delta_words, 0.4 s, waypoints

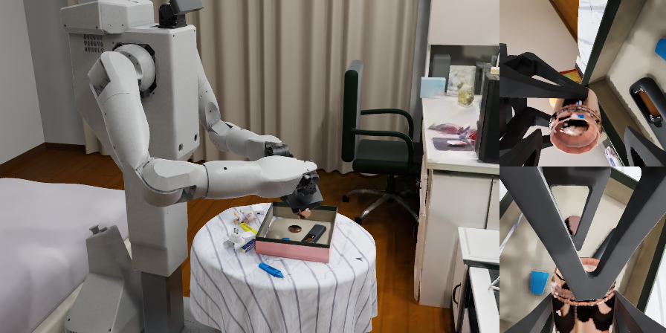R 171 752 1658, 2 79 61, 96 -18 21, 46. L 158 741 1696, 26 51 -82, -9 86 50, 67. Camera 888, 0 34 94, 100 0 0

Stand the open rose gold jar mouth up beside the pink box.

R close 45 L right 7 down 10 near 19 tipaway 0 close 2
